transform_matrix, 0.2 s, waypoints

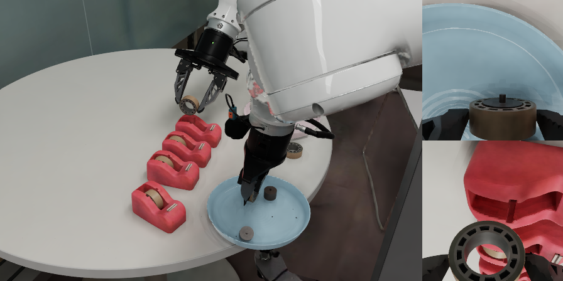R 501 -61 89, 22 63 -75, -97 4 -26, 41. L 314 109 26, 16 -3 -99, -14 -99 0, 39. Camera 192 712 562, 26 -78 -57, -95 -32 0
right matrix: 0.134 -0.966 0.220 0.501 -0.777 0.035 0.628 -0.061 -0.615 -0.255 -0.746 0.089; gripper: 0.041
left matrix: 0.976 -0.145 0.163 0.314 -0.142 -0.989 -0.026 0.109 0.165 0.002 -0.986 0.026; gripper: 0.039

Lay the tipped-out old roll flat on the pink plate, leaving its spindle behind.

right matrix: 0.135 -0.966 0.220 0.501 -0.777 0.034 0.628 -0.061 -0.615 -0.256 -0.746 0.089; gripper: 0.000
left matrix: 0.964 -0.160 0.211 0.327 -0.155 -0.987 -0.040 0.090 0.214 0.006 -0.977 0.036; gripper: 0.000
